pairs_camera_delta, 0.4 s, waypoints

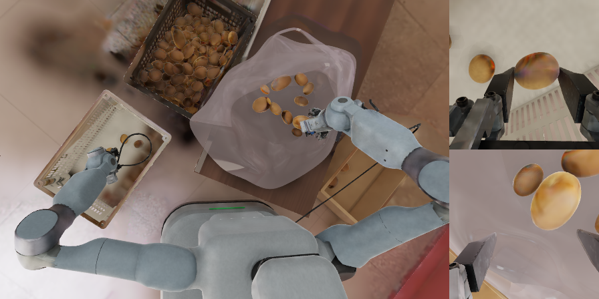R 354 -95 1171, 0 4 100, -30 -95 3, 79. L -519 10 1307, -28 -16 95, -91 35 -21, 40. Camera 1468, 15 1 -99

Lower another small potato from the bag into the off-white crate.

R: position x=-18 y=-20 z=+2 rotation rx=+0.2 ry=+0.8 rz=+0.6 grip=-1 | L: position x=-19 y=+4 z=+58 rotation rx=+0.0 ry=-0.3 rz=-1.4 grip=-40
